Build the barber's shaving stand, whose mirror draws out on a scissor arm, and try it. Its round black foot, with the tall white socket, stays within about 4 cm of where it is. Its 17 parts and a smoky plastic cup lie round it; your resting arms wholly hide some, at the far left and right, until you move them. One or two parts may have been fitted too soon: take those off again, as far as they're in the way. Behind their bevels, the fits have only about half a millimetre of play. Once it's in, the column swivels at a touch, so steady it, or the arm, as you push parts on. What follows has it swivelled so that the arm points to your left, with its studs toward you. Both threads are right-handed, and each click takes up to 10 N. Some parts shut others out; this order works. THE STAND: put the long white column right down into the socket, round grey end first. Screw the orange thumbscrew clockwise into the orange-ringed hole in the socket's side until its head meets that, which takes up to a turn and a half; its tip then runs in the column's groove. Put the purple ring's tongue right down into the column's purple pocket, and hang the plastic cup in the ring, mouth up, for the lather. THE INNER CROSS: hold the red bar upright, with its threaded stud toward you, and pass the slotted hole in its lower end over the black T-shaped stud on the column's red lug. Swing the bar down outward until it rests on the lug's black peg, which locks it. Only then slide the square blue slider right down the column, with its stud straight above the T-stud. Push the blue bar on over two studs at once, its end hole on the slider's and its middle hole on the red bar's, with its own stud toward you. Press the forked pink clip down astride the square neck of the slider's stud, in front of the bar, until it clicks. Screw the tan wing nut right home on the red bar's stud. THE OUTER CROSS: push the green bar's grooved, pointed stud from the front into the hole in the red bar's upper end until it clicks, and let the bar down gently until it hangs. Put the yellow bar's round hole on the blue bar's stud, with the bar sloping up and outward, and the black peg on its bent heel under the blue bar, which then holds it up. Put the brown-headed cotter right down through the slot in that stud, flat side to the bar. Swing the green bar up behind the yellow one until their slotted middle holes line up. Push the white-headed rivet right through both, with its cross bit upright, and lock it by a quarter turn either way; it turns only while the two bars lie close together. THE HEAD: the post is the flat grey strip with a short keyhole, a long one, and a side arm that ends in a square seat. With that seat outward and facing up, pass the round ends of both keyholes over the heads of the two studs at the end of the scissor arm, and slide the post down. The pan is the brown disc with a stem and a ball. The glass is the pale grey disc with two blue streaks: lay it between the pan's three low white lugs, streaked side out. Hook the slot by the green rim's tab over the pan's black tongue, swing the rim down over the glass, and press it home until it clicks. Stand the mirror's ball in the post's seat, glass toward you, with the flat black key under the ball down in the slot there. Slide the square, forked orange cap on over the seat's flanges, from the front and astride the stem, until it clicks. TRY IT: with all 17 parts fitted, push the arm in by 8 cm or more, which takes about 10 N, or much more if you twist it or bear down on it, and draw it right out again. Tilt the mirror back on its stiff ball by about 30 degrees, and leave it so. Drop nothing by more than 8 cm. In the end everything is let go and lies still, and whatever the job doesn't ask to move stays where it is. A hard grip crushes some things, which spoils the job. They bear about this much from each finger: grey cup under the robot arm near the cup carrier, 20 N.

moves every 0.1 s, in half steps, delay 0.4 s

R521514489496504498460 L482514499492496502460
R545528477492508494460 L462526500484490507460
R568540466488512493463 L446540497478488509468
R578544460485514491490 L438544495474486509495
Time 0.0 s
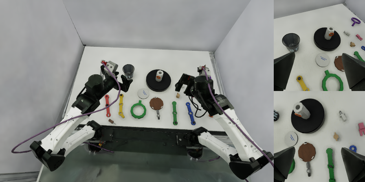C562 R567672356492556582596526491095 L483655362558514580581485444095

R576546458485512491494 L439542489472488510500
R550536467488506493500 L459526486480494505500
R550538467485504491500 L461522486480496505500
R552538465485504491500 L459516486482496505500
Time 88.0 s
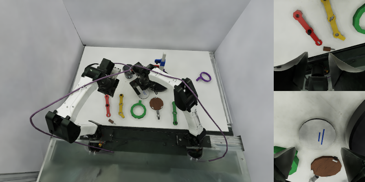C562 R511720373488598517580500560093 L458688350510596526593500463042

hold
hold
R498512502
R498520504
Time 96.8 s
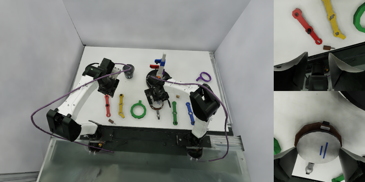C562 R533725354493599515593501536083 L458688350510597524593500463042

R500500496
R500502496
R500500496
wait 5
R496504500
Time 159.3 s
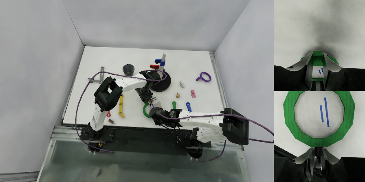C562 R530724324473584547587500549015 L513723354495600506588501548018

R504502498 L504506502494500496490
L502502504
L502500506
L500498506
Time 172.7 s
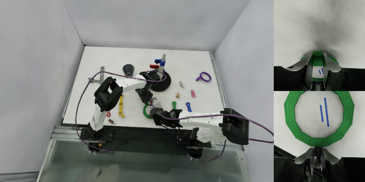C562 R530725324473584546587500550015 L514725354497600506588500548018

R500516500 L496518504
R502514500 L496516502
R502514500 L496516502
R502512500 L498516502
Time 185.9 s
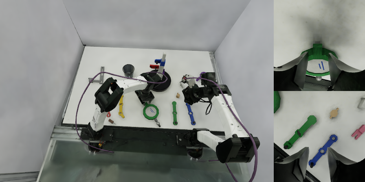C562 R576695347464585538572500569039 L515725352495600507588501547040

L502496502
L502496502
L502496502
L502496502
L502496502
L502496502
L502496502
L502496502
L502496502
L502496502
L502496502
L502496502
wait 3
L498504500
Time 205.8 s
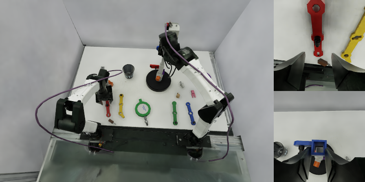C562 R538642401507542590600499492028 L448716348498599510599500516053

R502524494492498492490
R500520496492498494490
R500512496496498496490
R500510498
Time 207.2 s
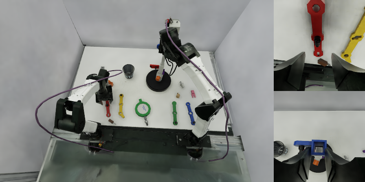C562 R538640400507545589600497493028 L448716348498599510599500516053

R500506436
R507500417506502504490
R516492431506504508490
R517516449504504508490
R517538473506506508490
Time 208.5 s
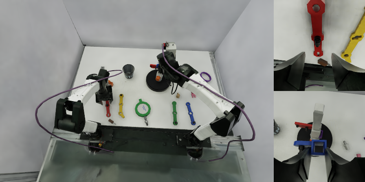C562 R539661382504551586600491500028 L448716348498599510599500516053

R505544480515502513490
R503528484513504511490
R501524488515502513490
R499526490515502515490
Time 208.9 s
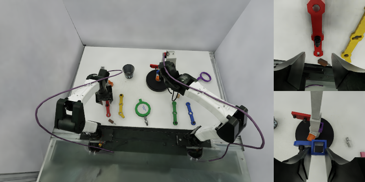C562 R541671378502550587600492502028 L448716348498599510599500516053

R505546482515502513490
R503530486513504511490
R497528488513502513490
R497528490515504515490
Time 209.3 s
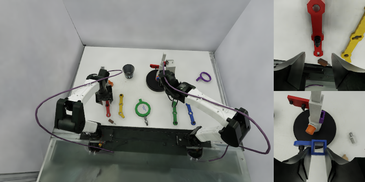C562 R541681374500550586600492504028 L448716348498599510599500516053

R503546484513504513490
R501532488511504513490
R500530492513504513490
R498530492515504515490
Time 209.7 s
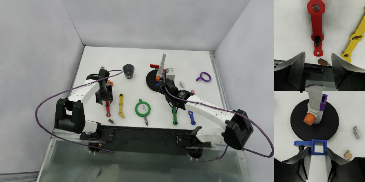C562 R543693369498550587599492507028 L448716348498599510599500516053

R499544486513504513490
R501548484511504513490
R498538492513506513490
R498532498513506513490
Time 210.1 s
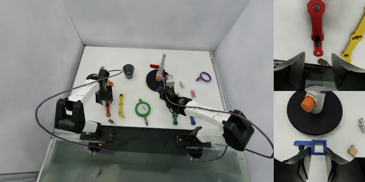C562 R544704365496550586599493509028 L448716348498599510599500516053

R496516504511508511490
R496510508511508511490
R495504512511508511490
R497512510509508510490
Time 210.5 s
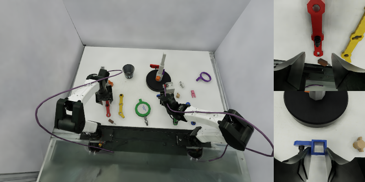C562 R545714360493549587599494512028 L448716348498599510599500516053

R500516508506508506490
R499508510506508506490
R499504510508508508490
R501504510508508508490
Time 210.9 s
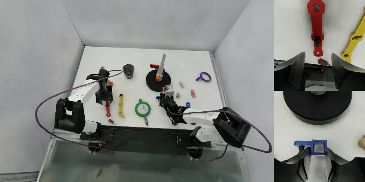C562 R545718359491548587599496512028 L448716348498599510599500516053

R503508510506508506490
R501508510506508506490
R501500510506508506490
R504500506504508504490
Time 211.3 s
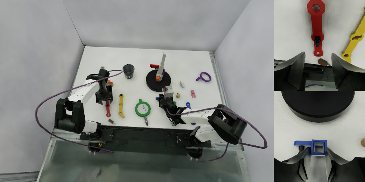C562 R544721359491548587599496512028 L448716348498599510599500516053

R506500504502508502490
R506500504502508502490
R506500504502508502490
R506500504502508502490
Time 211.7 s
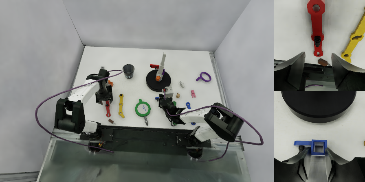C562 R544723360491546588599498512028 L448716348498599510599500516053

R506500504502506502490
R504500502
hold
hold
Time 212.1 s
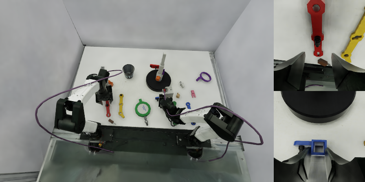C562 R544723360491546589599498511028 L448716348498599510599500516053

hold
hold
hold
R500500500500500500519
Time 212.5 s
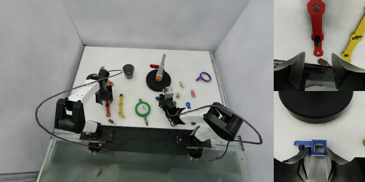C562 R544723361493545589600498509028 L448716348498599510599500516053

R500500500500500500519
R500500500500500500518
hold
hold
hold
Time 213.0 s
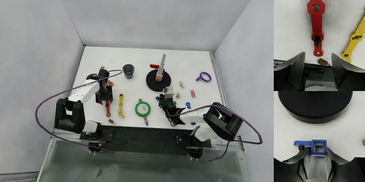C562 R545723361493545589600499508036 L448716348498599510599500516053

hold
R501492484
R502484466
R514464455496500500500
R529444452
R559448483490506499500
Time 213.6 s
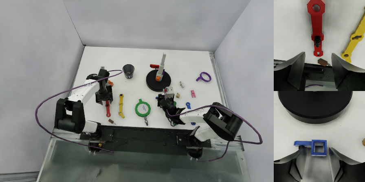C562 R545723361493545589600499508045 L448716348498599510599500516053

R580464506484506495500
R583486521477504489500
R580496530473498489500
R562490533474490493500
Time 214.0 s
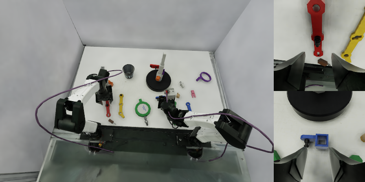C562 R544716355490543590599502510045 L448716348498599510599500516053

R552484535478488499500
R550480539480486501500
R548482541480484503500
R553480545480484503500
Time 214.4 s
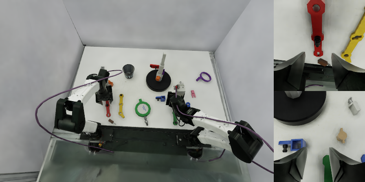C562 R560714359500550587600501500045 L448716348498599510599500516053

R528484534486484503500
R528488533486482505480
R534488534486484505480
R555484549484488505485
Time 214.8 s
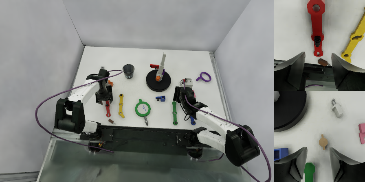C562 R572713365503558581600501496045 L448716348498599510599500516053

R542480542490490505500
R536482540490486505500
R540486540488486505500
R559486549484488507500
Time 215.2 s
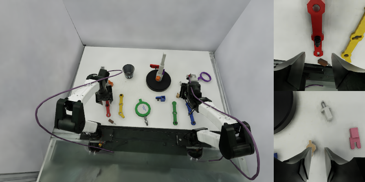C562 R580714369502565576600502495026 L448716348498599510599500516053

R546484541490490505500
R542484538490488507500
R542486536488488507500
R559486549486490507500
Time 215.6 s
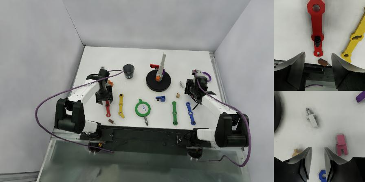C562 R589714375502571571600503494026 L448716348498599510599500516053

R552486539490492507500
R548490533488490507500
R546490533486490509500
R563490545484492509500
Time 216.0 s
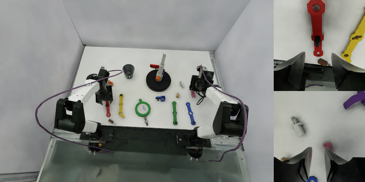C562 R599715381502576565600504492026 L448716348498599510599500516053

R550490535490494507500
R550492529488492509500
R548494527486492509500
R564490542484494509500
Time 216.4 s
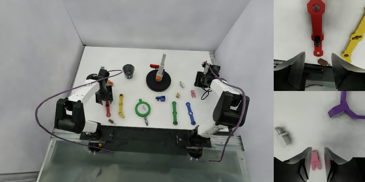C562 R608716387502580560599504490026 L448716348498599510599500516053

R552492531488494509500
R549496523487494511500
R547496519485494511500
R556492531485494511500
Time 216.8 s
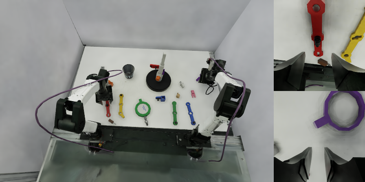C562 R618717394502584555599505489026 L448716348498599510599500516053

R549494525487496511500
R539496512487496511500
R526496505489494513500
R522492505491494511500
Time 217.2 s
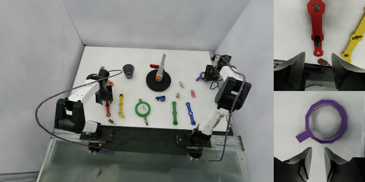C562 R628718400503587549599504486026 L448716348498599510599500516053

R522492505493494510500
R518492501493494510500
R514490501495494510500
R512490499495496510500
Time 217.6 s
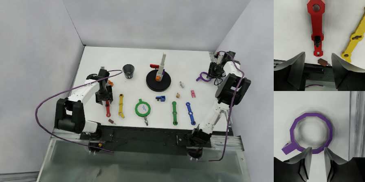C562 R636719405502590544599505485026 L448716348498599510599500516053

R512488499497496510500
R514488501496496508500
R512488499496496508500
R506488496498496508500
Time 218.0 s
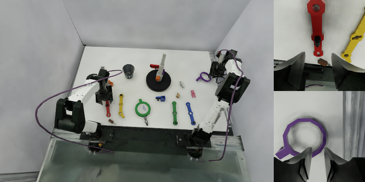C562 R639720406502591541599505485026 L448716348498599510599500516053

R502488492498496508500
R499486490498496508500
R502486492500496508500
R502486494500496508500
